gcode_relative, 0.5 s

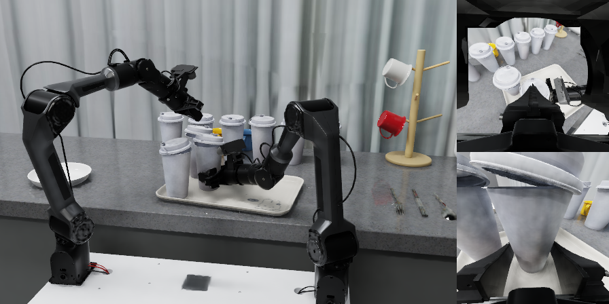R 338 37 49, 53 82 -22, 84 -55 1, 66. L 324 72 223, 61 -48 -63, -60 -80 4, 0. Camera -910 -228 513, 94 16 -30, 17 -99 0

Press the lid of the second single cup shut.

T1 G91 G1 X0.0 Y0.0 Z0.0 A0.0 B0.0 C0.0 S61.8
T2 G91 G1 X-3.9 Y-9.6 Z-2.4 A1.1 B0.9 C-0.2 S0.0
